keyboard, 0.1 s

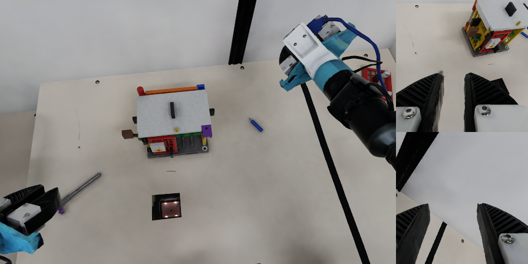R 230 474 443, -8 42 90, 67 -65 36, 54. L -268 485 101, 35 62 70, 94 -26 -24, 20. Camera 686, 0 91 42, 100 0 0

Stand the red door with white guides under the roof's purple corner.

R> d11 f6 w3 k1 e2 j1 z3
